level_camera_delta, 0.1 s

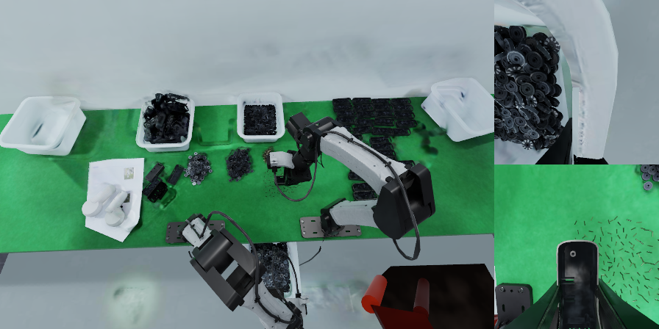R 117 731 324, -32 93 -17, -4 17 99, 30. L 59 906 -29, -2 98 20, 6 20 -98, 2. Camera 838, -2 89 46, 100 2 0

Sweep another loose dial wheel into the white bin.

R503500501501502500495 L500500494500500500498
